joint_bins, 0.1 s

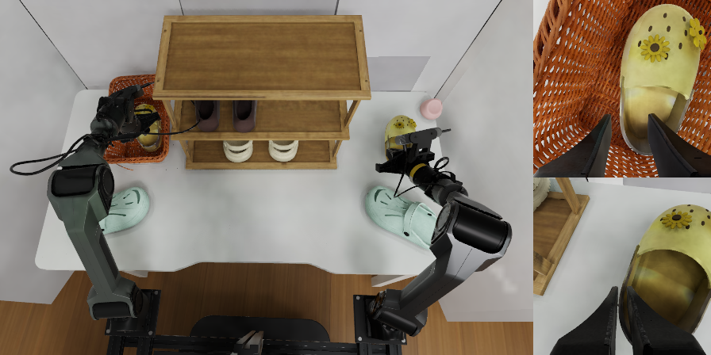R joints -24 112 -49 -79 -32 51, 432 -358 90, 68 28 -68, 30 -95 -9, 7. L joints 4 124 -91 10 46 -30, 473 377 83, 21 14 -97, 50 -86 -1, 35. Camera -25 -31 1021, 37 2 -93, 4 -100 -1

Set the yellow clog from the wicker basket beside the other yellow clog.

133 119 139 139 132 123 0 128 131 129 129 124 127 86
